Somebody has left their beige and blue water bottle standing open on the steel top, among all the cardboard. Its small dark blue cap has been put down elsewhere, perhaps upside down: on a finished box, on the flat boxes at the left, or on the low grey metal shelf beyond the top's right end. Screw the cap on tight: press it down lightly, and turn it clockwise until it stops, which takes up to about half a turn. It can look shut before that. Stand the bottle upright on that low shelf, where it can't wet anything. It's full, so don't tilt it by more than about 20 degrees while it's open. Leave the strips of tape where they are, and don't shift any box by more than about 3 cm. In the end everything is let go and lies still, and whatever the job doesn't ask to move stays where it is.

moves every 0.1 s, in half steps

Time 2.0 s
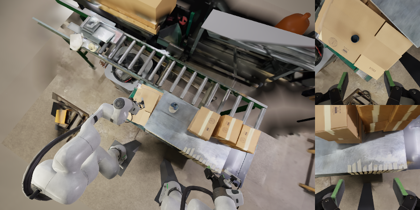C577 R590713195524589538585500447086e500667076 L450761309508599514523512403066e398640208

L520576552495534519500
L521580553495534519500
L523582554495536519500
L524576550496532517500
L525580551495532519500
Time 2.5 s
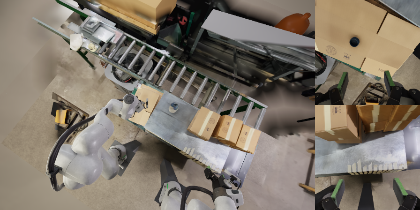C577 R590713195524589538585500447086e500667076 L452776315498600509502509400066e413642223

L525584551495534519500
L525576548495532516500
L527582550495534516500
L528580548495534516500
L526576547495532516500
